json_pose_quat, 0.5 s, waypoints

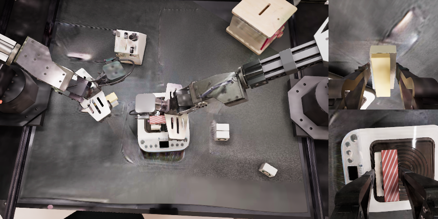R -75 14 56, -3 40 -92, 100 8 1, 38. L -31 190 65, 12 -16 -98, 82 58 0, 36. Camera -300 -4 800, 33 2 -94, 5 -100 0
{"right": {"position": [-0.075, 0.014, 0.056], "rotation": [0.147, -0.663, -0.721, -0.140], "gripper": 0.038}, "left": {"position": [-0.031, 0.190, 0.065], "rotation": [0.090, 0.458, 0.883, -0.045], "gripper": 0.036}}

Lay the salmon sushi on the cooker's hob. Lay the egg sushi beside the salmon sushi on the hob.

{"right": {"position": [-0.075, 0.008, 0.077], "rotation": [0.145, -0.663, -0.722, -0.139], "gripper": 0.048}, "left": {"rotation": [0.090, 0.459, 0.883, -0.045], "gripper": 0.022}}
